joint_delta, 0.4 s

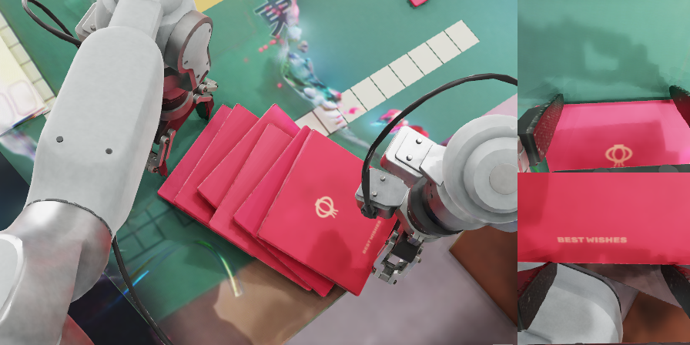R joints -19 41 -70 116 104 -25 58, 248 -115 8, 13 6 -99, 41 -91 -1, 85. L joints 5 -82 54 -54 -146 22 -70, 501 7 6, -8 -2 -100, 33 -94 0, 85. Camera 121 186 999, 28 -22 -94, -61 -79 0

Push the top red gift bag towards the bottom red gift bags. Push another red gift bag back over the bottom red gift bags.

R517539537490572509559499 L504506497486498490499499
